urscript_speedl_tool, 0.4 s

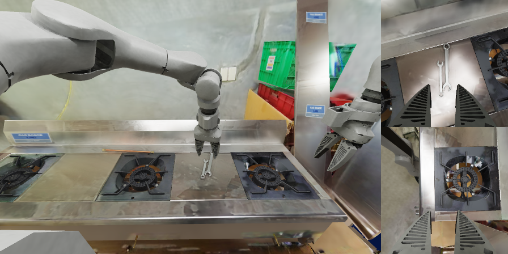R 495 396 426, -14 99 0, 0 0 100, 59. L 73 445 525, 5 98 20, 97 0 -26, 60. Base. Camera 553, 0 50 86, 100 0 0

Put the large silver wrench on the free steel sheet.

speedl(in_tool([0.000, 0.000, 0.000, 0.00, 0.00, 0.00]), a=5) # right
rq_move(128) # right
speedl(in_tool([0.000, 0.000, 0.000, 0.00, 0.00, 0.00]), a=5) # left
rq_move(129) # left
set_base([0.048, -0.015, 0.004])
